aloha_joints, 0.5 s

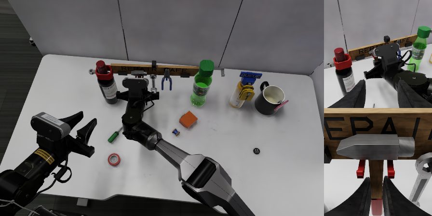R joints 56 151 -129 -74 49 90, 488 132 154, 92 8 -38, 9 -100 -1, 12. L joints -21 37 -36 -4 22 4, 243 217 343, 88 -34 -34, -36 -93 1, 36. Camera -4 -7 938, 46 5 -89, 12 -99 0
[-0.363, 0.653, -0.626, -0.065, 0.376, 0.064, 0.36, 0.984, 2.642, -2.257, -1.291, 0.851, 1.575, 0.12]

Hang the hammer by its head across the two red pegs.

[-0.363, 0.653, -0.626, -0.065, 0.376, 0.064, 0.36, 0.982, 2.647, -2.239, -1.312, 0.839, 1.601, 0.00]
